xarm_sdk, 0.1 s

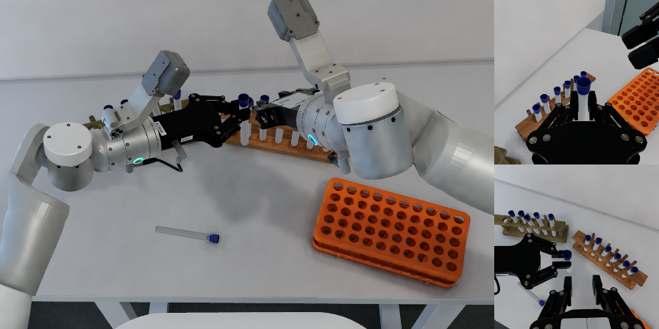R 527 -8 283, 68 34 -64, 45 -89 0, 27. L 562 39 225, 48 -85 -22, -87 -49 0, 12. Camera 24 7 878, 56 3 -83, 1 -100 -3
right.set_servo_cartesian([527.1, -8.2, 282.6, 179.9, -49.9, 26.7])
right.set_gripper_position(312)
left.set_servo_cartesian([562.1, 39.1, 225.4, 178.9, -77.5, -59.4])
left.set_gripper_position(137)

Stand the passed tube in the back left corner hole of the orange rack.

right.set_servo_cartesian([526.7, -8.0, 281.7, 179.9, -49.9, 26.7])
right.set_gripper_position(302)
left.set_servo_cartesian([558.8, 27.2, 226.3, 179.2, -77.5, -61.1])
left.set_gripper_position(0)
